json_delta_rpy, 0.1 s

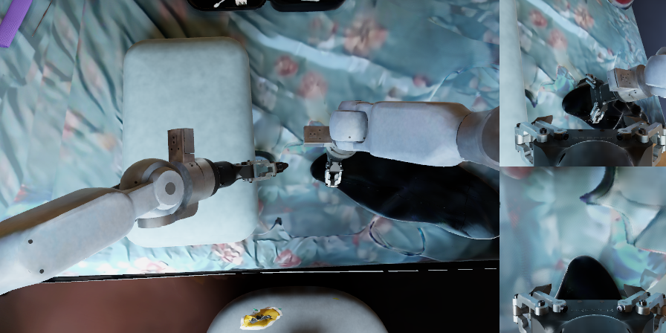R 488 -83 42, 1 -1 -100, 100 -7 1, 103. L 431 85 263, 30 -66 -69, -17 -75 64, 103. Camera 200 130 1092, 27 -1 -96, -3 -100 0

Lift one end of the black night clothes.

{"right": {"position": {"x": -0.2, "y": 0.3, "z": -3.2}, "rotation": {"roll": 0.1, "pitch": 0.1, "yaw": -0.1}}}
